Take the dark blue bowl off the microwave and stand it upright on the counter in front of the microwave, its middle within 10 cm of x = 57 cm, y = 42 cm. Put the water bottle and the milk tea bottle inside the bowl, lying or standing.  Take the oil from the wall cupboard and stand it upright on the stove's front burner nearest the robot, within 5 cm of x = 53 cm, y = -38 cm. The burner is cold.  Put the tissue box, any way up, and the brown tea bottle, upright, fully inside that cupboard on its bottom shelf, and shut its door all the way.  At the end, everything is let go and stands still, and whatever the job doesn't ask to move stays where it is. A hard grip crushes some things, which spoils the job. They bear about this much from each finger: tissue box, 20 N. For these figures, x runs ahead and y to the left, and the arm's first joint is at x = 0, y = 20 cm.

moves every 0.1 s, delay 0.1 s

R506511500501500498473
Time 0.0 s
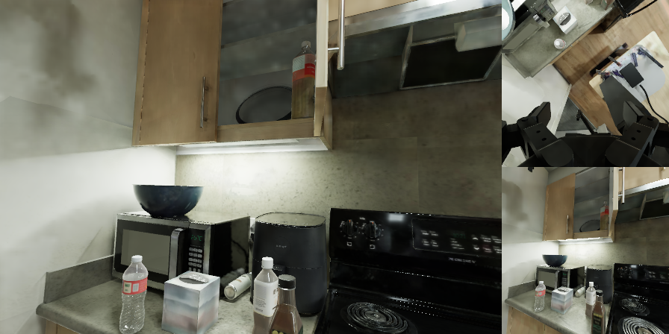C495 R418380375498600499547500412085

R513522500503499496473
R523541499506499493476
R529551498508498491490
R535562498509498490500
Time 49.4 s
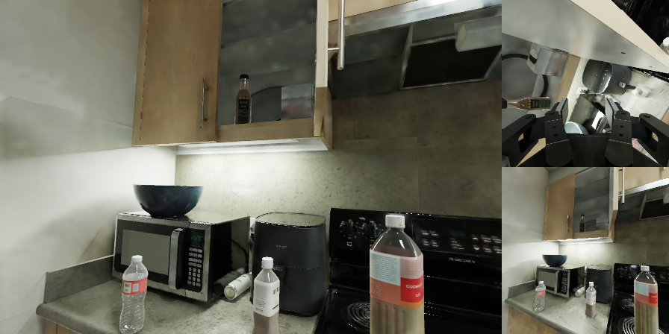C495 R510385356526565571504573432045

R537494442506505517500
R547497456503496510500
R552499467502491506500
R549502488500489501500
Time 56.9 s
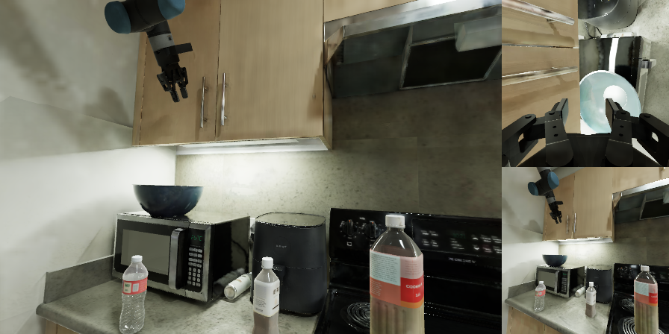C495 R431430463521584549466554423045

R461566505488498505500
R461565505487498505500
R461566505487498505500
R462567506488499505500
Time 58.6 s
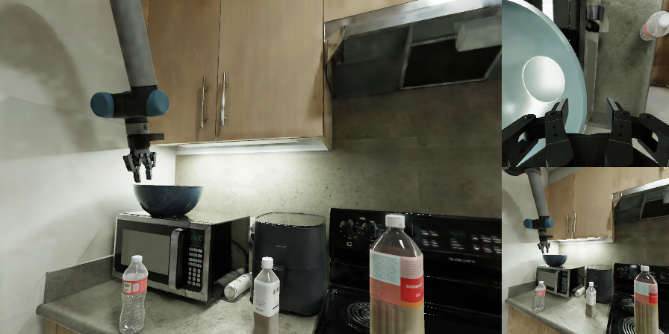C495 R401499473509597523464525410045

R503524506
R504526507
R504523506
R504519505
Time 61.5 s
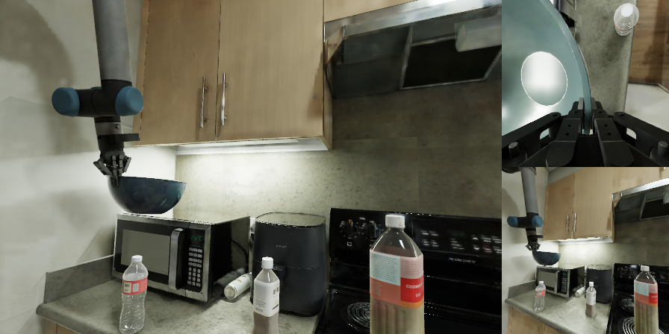C495 R384504448509597524464526410005

R457504446
R458511447503500499495
R464530455
R469544462
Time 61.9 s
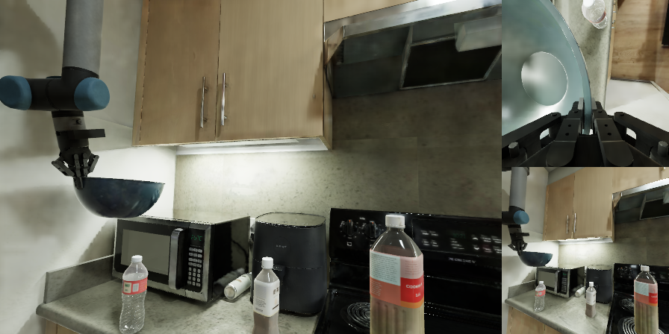C495 R371507431510596526465528410005

R481561477
R488567487
R496572497
R497572499
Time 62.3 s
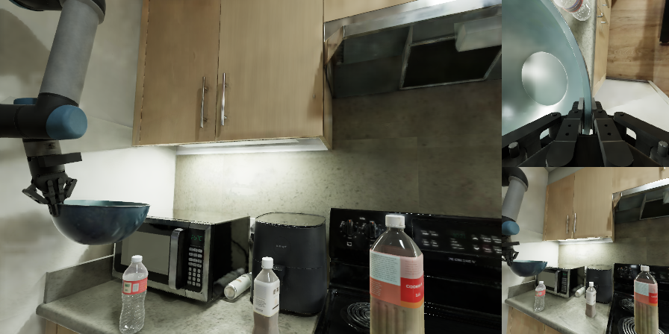C495 R364532422510596526465528411005

R499572502
R499572502
R500565502
R500559501
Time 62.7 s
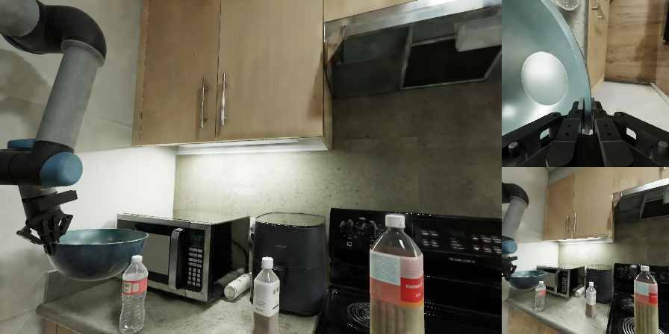C495 R364555423510596526465528411005

R500542501
R500531502
R500514502
R500506501
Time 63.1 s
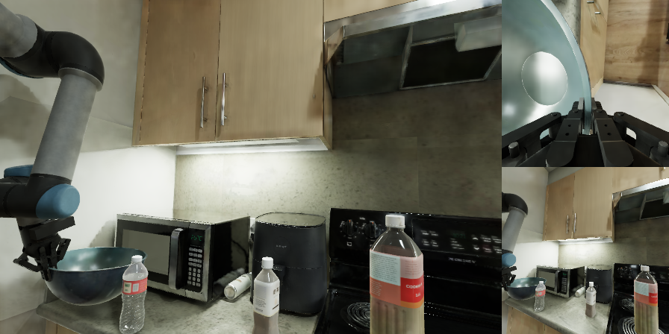C495 R364571423510596526465528411005

hold
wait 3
R500505501
R500510502
R500515502
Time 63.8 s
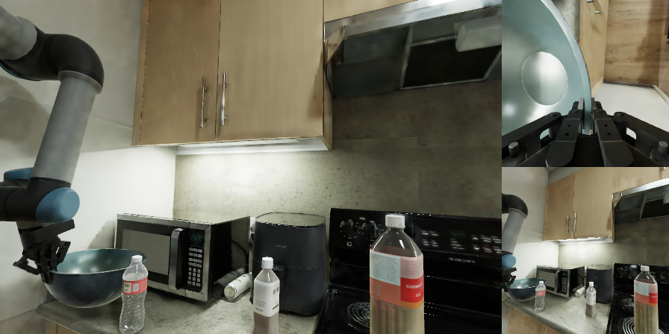C495 R364572423510596527465529411005

R500516501
R500516500
R500514500
R500508500
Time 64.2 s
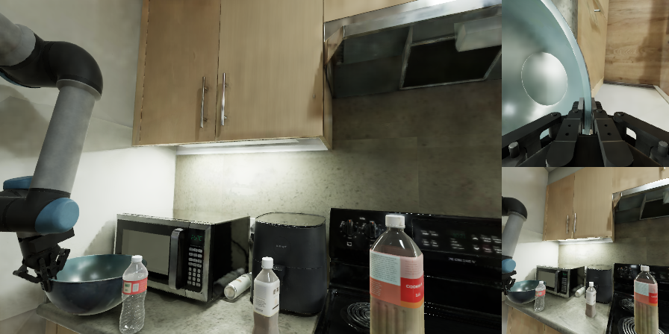C495 R364578423510596527465529411005

R500504500
hold
hold
hold
R500500500500500500540
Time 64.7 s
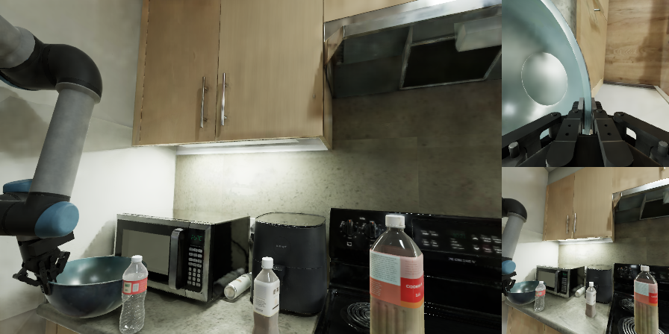C495 R364579423510596527465529411005

R500500500501500500540
R500500500501500500540
R500500500500500500533
R499490497500500500521
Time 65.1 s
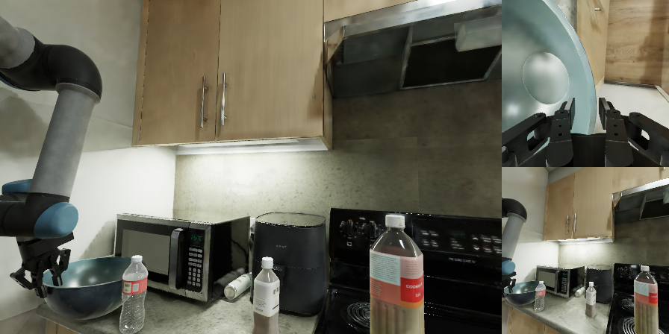C495 R364579423510596527465529411035

R498480495500500500511
R500465495
R502457497499500500500
R515452505496500501500
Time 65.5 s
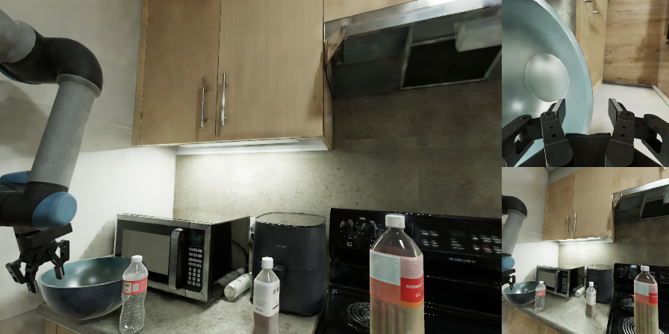C495 R364571421511596526465528411051

R527452513494500503500
R538451520493500504500
R540449522492500504500
R537454520493500503500
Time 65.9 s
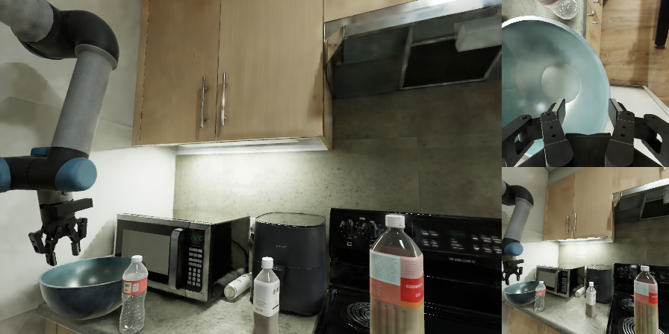C495 R375553425507598517464518408051

R533459518493500503500
R524470513496500502500
R518477511497500502500
R508488506
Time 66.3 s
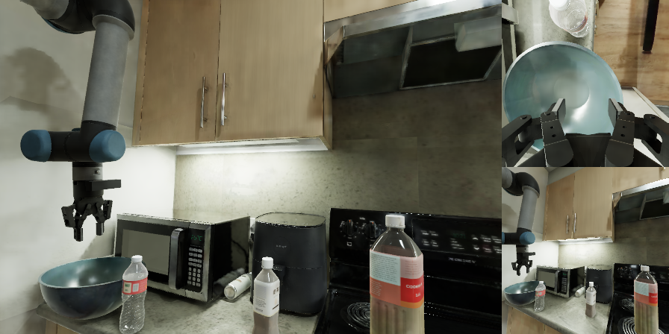C495 R385542430504599510464511407051

R503494503
R500497501
R500497502
R500498502
R500498502
R500498502
hold
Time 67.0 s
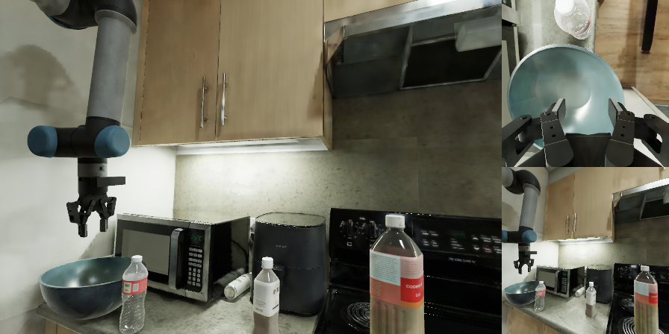C495 R386540431504599510464510407051

hold
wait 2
R510501499499500500500
R520503498498500500500
R536505496496500501500
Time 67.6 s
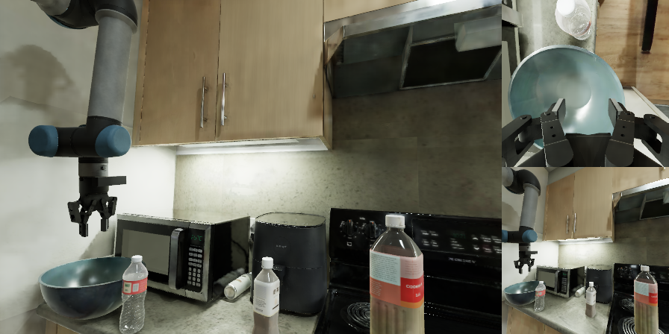C495 R388540431504600509464510407051

R545507495495500502500
R556510493494500503500
R560512494494500502500
R554517493496500502500
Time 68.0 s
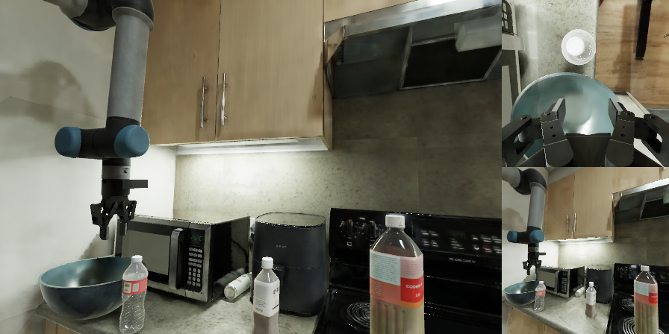C495 R405542429501600503463503407051

R544521494
R529520494
R520516496
R509510496
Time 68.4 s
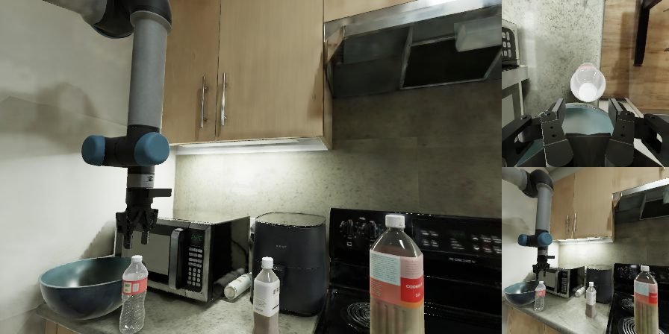C495 R421548428500600501463501407051

R503507497
R499504496
R499504497
R499503497
R498503497
R498502497
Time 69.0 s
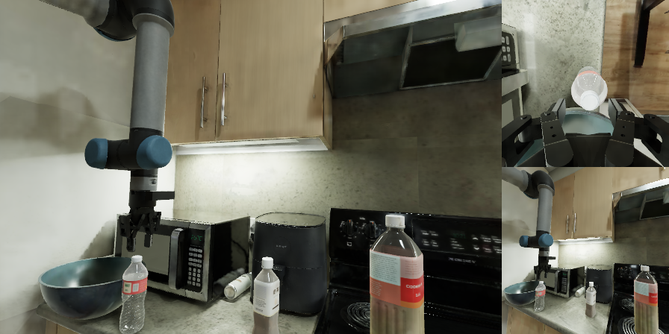C495 R422549428500600501463501407051

R499502498
hold
hold
hold
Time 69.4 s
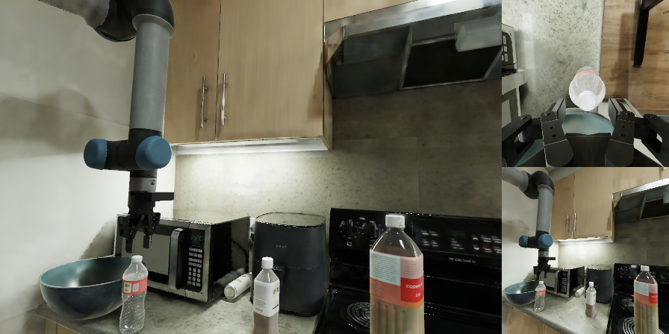C495 R422550427500600501463501407051

hold
R500510500
R499519500
R499524500
R499522500
R499513501
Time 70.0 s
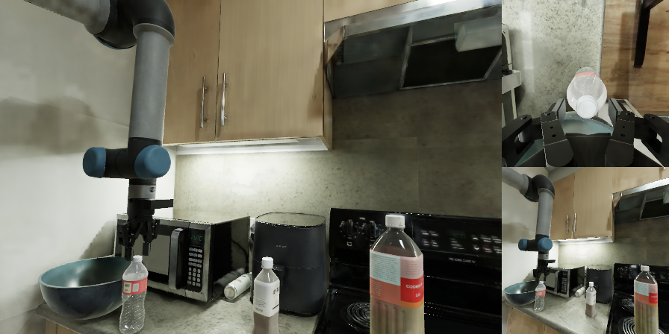C495 R421556427500600501463500407051

R500506501
hold
hold
hold
R500499501499500500460
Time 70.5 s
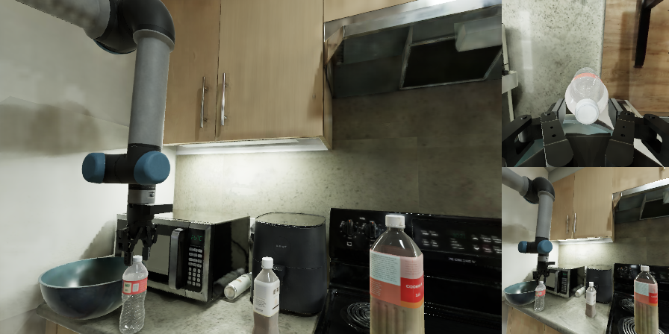C495 R421558427500600501464500407051

R500499500499500500460
R500499501500500500460
R500499501501500500466
R500488501500500500474
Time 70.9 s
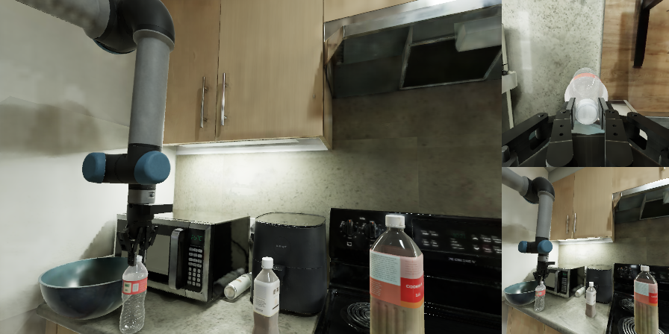C495 R421558427500600501464500407026

R500478500499500500474
R500458500500500500474
R500447501
R494436504
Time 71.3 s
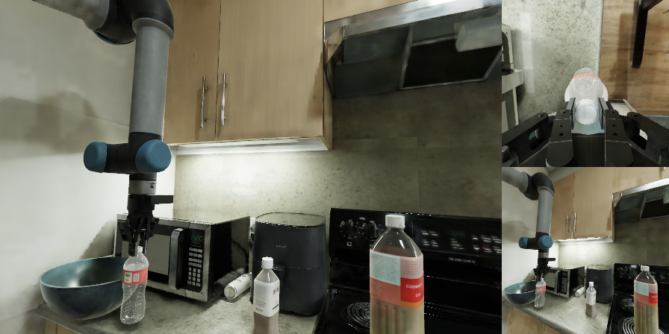C495 R421546427500600500464500407026

R490433508
R476439516
R466447521
R451465530
